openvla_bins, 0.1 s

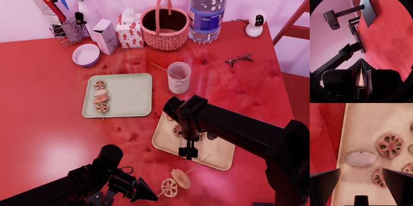R 119 139 744, 9 50 86, 14 -86 48, 75. L -1 285 618, 89 45 1, -6 10 99, 1. Camera 778, -9 -49 -87

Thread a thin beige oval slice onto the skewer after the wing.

129 132 134 128 128 128 216 128 128 128 128 128 128 0
